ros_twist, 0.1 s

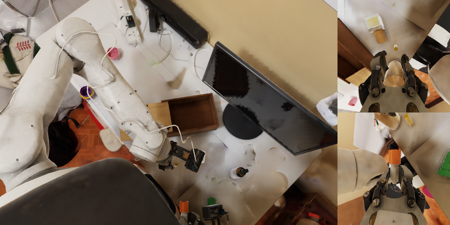R 180 -112 109, -13 81 -58, 63 -39 -68, 24. L 269 63 92, 15 -27 -95, -87 -50 0, 37. Camera 200 -2 1041, 17 22 -96, 79 -61 0

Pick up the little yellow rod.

right_twist: {linear: {x: 0.000, y: 0.000, z: 0.000}, angular: {x: 0.00, y: 0.00, z: 0.00}}
right_gripper: {position: 0.000}
left_twist: {linear: {x: -0.006, y: -0.011, z: -0.010}, angular: {x: -0.10, y: -0.11, z: 0.00}}
left_gripper: {position: 0.037}
